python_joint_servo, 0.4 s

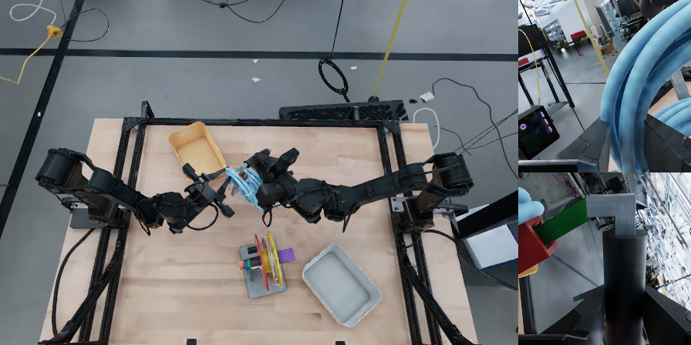R joints 7 99 58 40 52 -65, 83 12 279, 71 70 -2, 30 -28 91, 20. L joints -11 93 26 71 -57 23, 77 92 209, 73 -69 2, -64 -69 -33, 18. Camera -301 6 1029, 42 0 -91, 1 -100 0
right.servo_j([0.123, 1.732, 1.008, 0.695, 0.905, -1.130])
right.gripper.move(0.020)
left.servo_j([-0.186, 1.616, 0.455, 1.234, -0.994, 0.404])
left.gripper.move(0.018)

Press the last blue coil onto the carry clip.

right.servo_j([0.126, 1.732, 1.011, 0.697, 0.902, -1.128])
right.gripper.move(0.000)
left.servo_j([-0.168, 1.824, 0.431, 1.464, -0.976, 0.411])
left.gripper.move(0.004)
